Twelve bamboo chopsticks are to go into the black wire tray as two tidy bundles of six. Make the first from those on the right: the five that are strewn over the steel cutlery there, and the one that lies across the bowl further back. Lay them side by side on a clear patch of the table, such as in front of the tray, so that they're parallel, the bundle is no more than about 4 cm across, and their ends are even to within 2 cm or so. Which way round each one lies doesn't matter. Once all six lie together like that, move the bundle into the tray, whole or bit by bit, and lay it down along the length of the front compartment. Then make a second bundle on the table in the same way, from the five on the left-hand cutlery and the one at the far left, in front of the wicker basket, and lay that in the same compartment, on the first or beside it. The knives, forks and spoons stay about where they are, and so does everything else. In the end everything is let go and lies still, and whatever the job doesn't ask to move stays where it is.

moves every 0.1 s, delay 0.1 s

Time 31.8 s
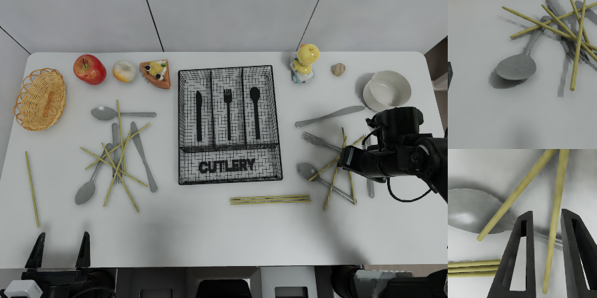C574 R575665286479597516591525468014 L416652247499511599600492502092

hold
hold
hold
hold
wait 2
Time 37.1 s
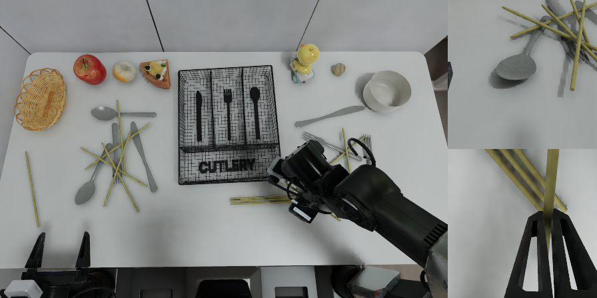C574 R544660268498599515551488585003 L416652247499511599600492502092

R481506493503481496498
R482507492503481496498
R481508492502480496498
R482510492503481496498
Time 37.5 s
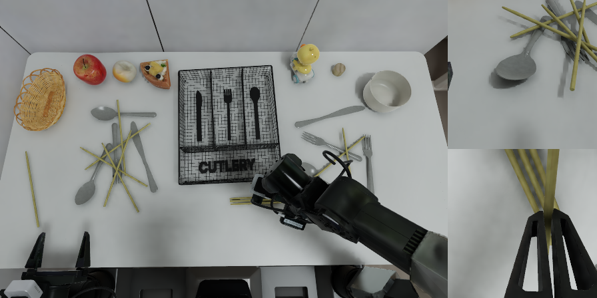C574 R538662266498598519527482595003 L416652247499511599600492502092

R482511493503481496498
R482514492503481496498
R482516493503481496498
R486523493503487497498
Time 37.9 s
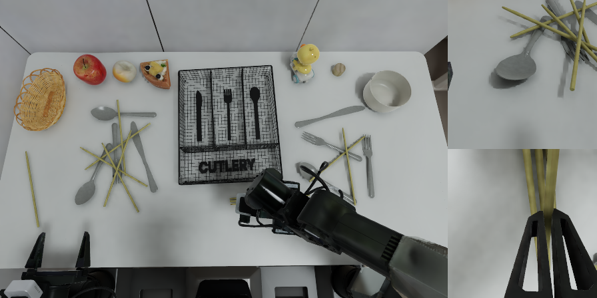C574 R531666264497597524502476597003 L416652247499511599600492502092

R489527495503494499498
R496521496
R499513497
R500506499499500499514
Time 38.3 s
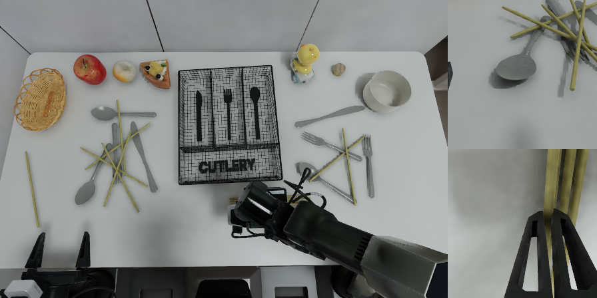C574 R528673263497596526496474596003 L416652247499511599600492502092

R500503499500500499512
R500496499500500499509
R500489499
R499475500496500501500
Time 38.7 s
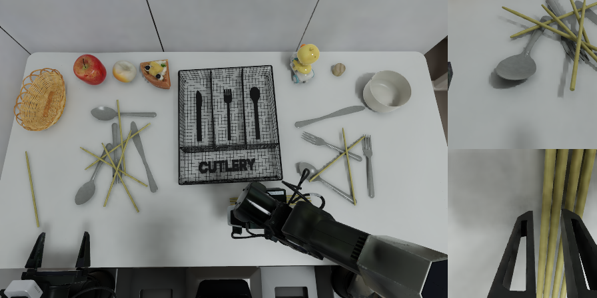C574 R529672262498597526495474597014 L416652247499511599600492502092

R499464501492500501500
R498457504492501502500
R499457504492501501500
R499475503495501501500
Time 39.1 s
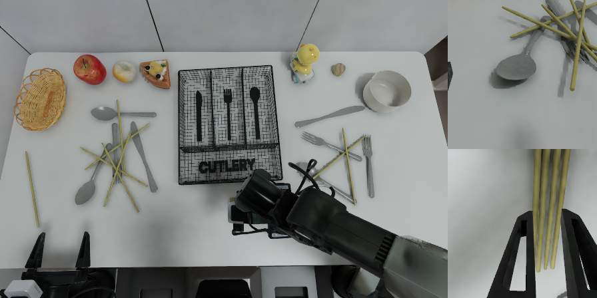C574 R529657262498599514495486599014 L416652247499511599600492502092

R498492504
R500502501
hold
hold
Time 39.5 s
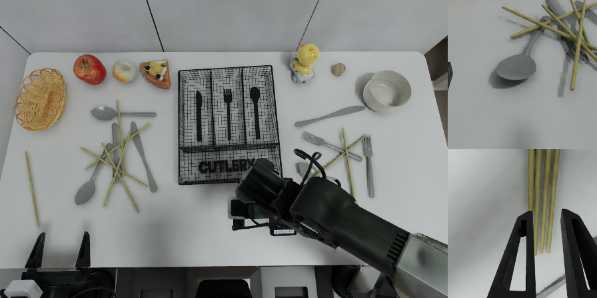C574 R528655262497599513496486599014 L416652247499511599600492502092

hold
R502501503499502500500
R507503508498507500500
R516506516496515501500
R525509523494523503500
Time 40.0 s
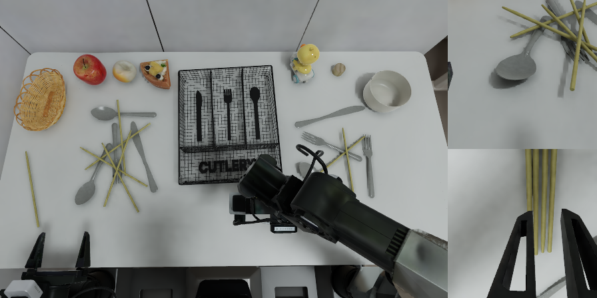C574 R530656265497599510505490599014 L416652247499511599600492502092

R535510530494530504500
R543512533493535504500
R550512532492539505500
R556513531492542506500
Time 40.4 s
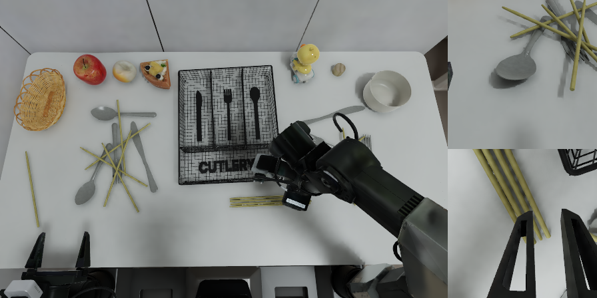C574 R544660276493600502547501588014 L416652247499511599600492502092

R560512528493543507500
R562511523494543507500
R562510517494541507500
R558509512495538508500
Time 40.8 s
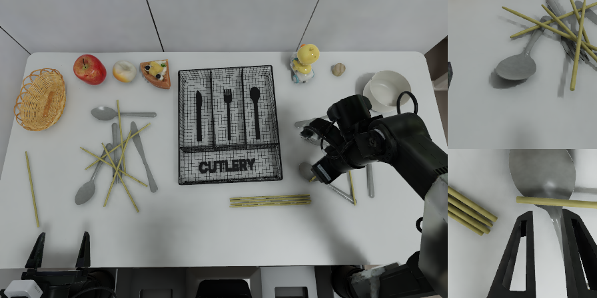C574 R564664286483599499586515549014 L416652247499511599600492502092

R553508508496534507500
R545506504497529506500
R534504501497522504500
R522503500498513502500
